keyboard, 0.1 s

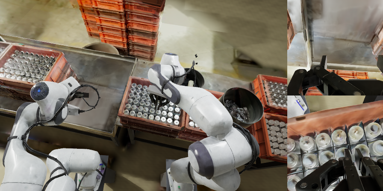R 97 885 410, -14 87 -47, -92 6 38, 14. L -365 804 452, 4 89 46, -100 1 7, 88. Camera 1192, 1 87 49, 100 -1 0

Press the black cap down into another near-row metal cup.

R> a4 f2 s6 q1 x14
